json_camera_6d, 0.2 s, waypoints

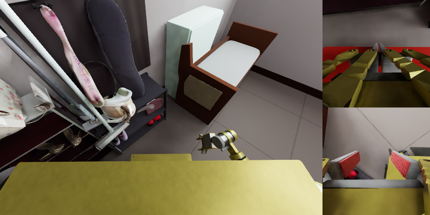R 296 293 867, -16 43 89, -2 90 -44, 70. L -547 634 956, -24 26 93, 79 -51 35, 0. Base. Camera 597, 0 -55 -83
{"right": {"position": [0.296, 0.293, 0.867], "rotation": [0.986, 0.089, 0.138, -0.020, 0.898, -0.440], "gripper": 0.070}, "left": {"position": [-0.547, 0.634, 0.956], "rotation": [-0.564, -0.822, 0.084, 0.789, -0.506, 0.350], "gripper": 0.000}, "base": [0.000, 0.000, 0.000]}

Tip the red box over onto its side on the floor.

{"right": {"position": [0.296, 0.293, 0.867], "rotation": [0.987, 0.082, 0.139, -0.013, 0.899, -0.438], "gripper": 0.072}, "left": {"position": [-0.547, 0.634, 0.958], "rotation": [-0.562, -0.822, 0.087, 0.790, -0.504, 0.349], "gripper": 0.000}, "base": [0.000, 0.000, -0.001]}
